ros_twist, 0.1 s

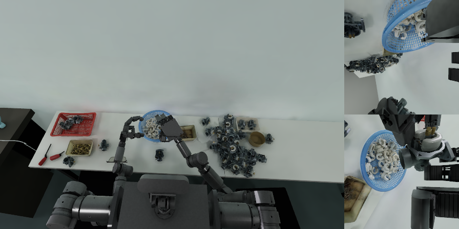R 495 58 301, 44 39 -81, -87 -5 -49, 38, tips -59 -71 133, -83 -140 146, -39 -119 125, -6 -90 64. L 512 203 226, 7 -100 -7, 95 9 -31, 109, tips -60 56 144, -86 178 130, -65 205 125, -11 105 33. Camera -96 -32 1284, 57 3 -82, 4 -100 0

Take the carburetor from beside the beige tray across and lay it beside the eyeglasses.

right_twist: {linear: {x: 0.000, y: 0.000, z: 0.000}, angular: {x: 0.00, y: 0.00, z: 0.00}}
right_gripper: {position: 0.036}
right_thumb: {thumb_x: 0.000, thumb_y: 0.000, thumb_z: 0.000}
right_index: {index_x: 0.000, index_y: 0.000, index_z: 0.000}
right_middle: {middle_x: 0.000, middle_y: 0.000, middle_z: 0.000}
right_ring: {ring_x: 0.000, ring_y: 0.000, ring_z: 0.000}
left_twist: {linear: {x: -0.017, y: -0.137, z: 0.037}, angular: {x: -1.57, y: 0.40, z: -0.35}}
left_gripper: {position: 0.111}
left_thumb: {thumb_x: 0.000, thumb_y: 0.000, thumb_z: 0.000}
left_index: {index_x: 0.000, index_y: 0.000, index_z: 0.000}
left_middle: {middle_x: 0.000, middle_y: 0.000, middle_z: 0.000}
left_ring: {ring_x: 0.000, ring_y: 0.000, ring_z: 0.000}
